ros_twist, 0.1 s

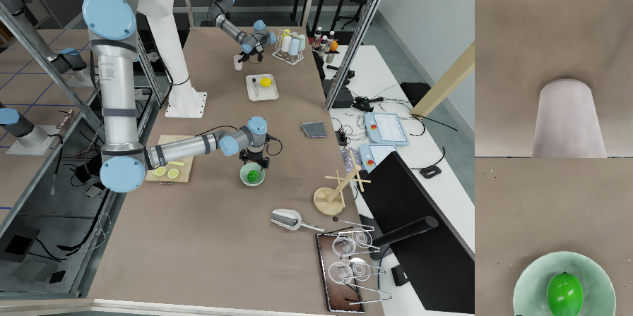R 480 -592 119, 0 0 -100, 93 -36 0, 88. L 349 457 87, -83 2 -55, -2 -100 -1, 88. Camera 448 -1142 1009, -5 56 -83, 100 5 -3

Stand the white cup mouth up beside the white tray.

right_twist: {linear: {x: 0.000, y: 0.000, z: 0.000}, angular: {x: 0.00, y: 0.00, z: 0.00}}
right_gripper: {position: 0.088}
left_twist: {linear: {x: 0.009, y: -0.003, z: 0.056}, angular: {x: -0.01, y: -0.72, z: 0.04}}
left_gripper: {position: 0.087}
